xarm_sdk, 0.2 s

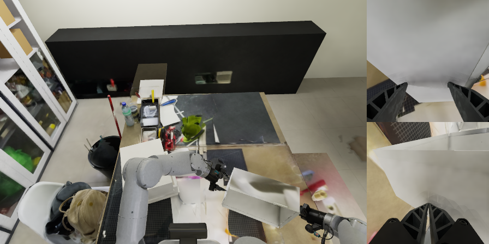R 247 -504 182, 61 53 -59, 33 51 79, 0. L 367 -203 191, -16 -75 -64, -91 36 -19, 60. Camera -79 -4 1174, 68 2 -74, 0 -100 -3
right.set_servo_cartesian([247.5, -504.2, 182.4, 126.7, 7.7, 136.7])
right.set_gripper_position(0)
left.set_servo_cartesian([366.7, -203.5, 190.9, -163.4, -48.0, -124.2])
left.set_gripper_position(613)

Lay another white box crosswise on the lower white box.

right.set_servo_cartesian([269.6, -473.1, 192.7, 121.9, 10.7, 138.0])
left.set_servo_cartesian([369.1, -189.5, 207.0, -157.3, -46.9, -128.1])
left.set_gripper_position(609)
